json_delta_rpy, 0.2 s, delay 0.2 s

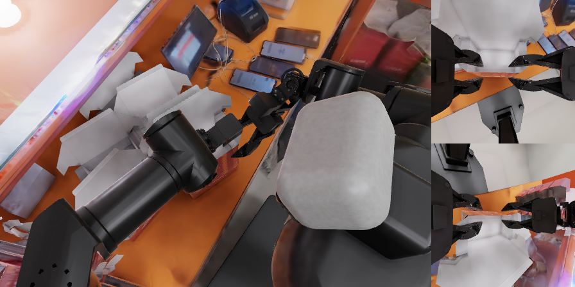R 316 -115 193, 29 65 -70, 95 -31 10, 33. L 345 -21 192, 4 -21 -98, -95 30 -10, 33. Camera 139 190 1032, 24 -32 -92, -80 -59 0

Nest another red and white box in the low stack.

{"right": {"position": {"x": -4.6, "y": -12.8, "z": 26.6}, "grip": 0.39}, "left": {"position": {"x": 12.3, "y": 41.3, "z": 3.2}, "rotation": {"roll": -0.7, "pitch": -0.4, "yaw": 2.4}, "grip": 0.39}}
